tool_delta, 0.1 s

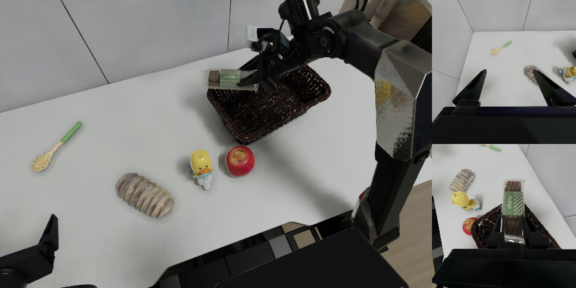R 57 492 409, -78 62 6, 5 -3 100, 28. L -320 458 63, -28 50 82, 95 0 32, 91. Camera 677, 0 90 43, 100 0 0

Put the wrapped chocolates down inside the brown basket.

R476523485507500498472 L500500500500500500501
